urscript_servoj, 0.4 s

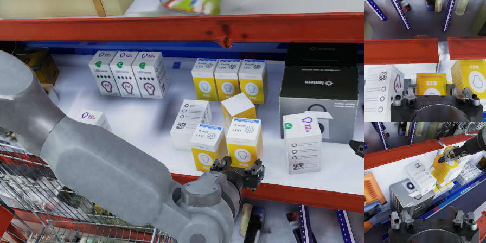R joints 15 -22 -61 128 -63 15 7, 429 -297 214, 77 48 -42, -18 80 58, 71. L joints -33 -85 95 -105 63 31 74, 535 -83 56, 85 -10 -51, 12 99 1, 54. Camera -3 -188 705, 68 28 -68, 20 -96 -20
servoj([0.2557, -0.3797, -1.0608, 2.2283, -1.0925, 0.2546, 0.1187]) # right
rq_move(77) # right
servoj([-0.5762, -1.4796, 1.6578, -1.8239, 1.0955, 0.5465, 1.2947]) # left
rq_move(119) # left

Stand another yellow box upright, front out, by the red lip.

servoj([0.1948, -0.4136, -1.0475, 2.2136, -1.1081, 0.2305, 0.1633]) # right
rq_move(74) # right
servoj([-0.4692, -1.4469, 1.6080, -1.7899, 1.2120, 0.5090, 1.3413]) # left
rq_move(128) # left
